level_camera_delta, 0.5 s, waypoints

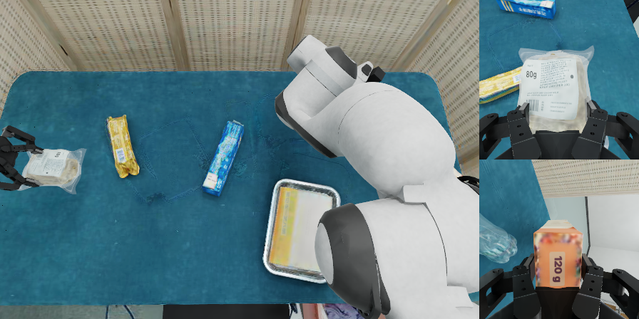R 387 704 339, 78 42 -47, 36 -91 -22, 51. L -452 691 251, 57 82 -3, -6 0 -100, 59. Camera 880, 1 93 37, 100 -1 0

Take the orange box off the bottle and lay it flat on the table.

R357423363512566530499 L500500500500500500460
